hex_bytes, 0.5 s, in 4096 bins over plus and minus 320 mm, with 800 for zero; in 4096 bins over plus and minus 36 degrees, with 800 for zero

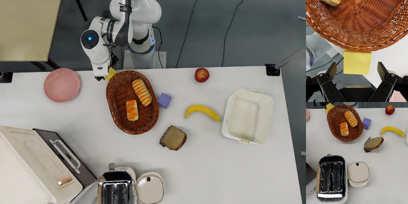R -235 1075 390, 0 100 -2, -65 -1 -76, 89. Camera 1150, 0 98 21, 100 0 0

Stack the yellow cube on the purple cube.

7FD7FC8B780080080075D
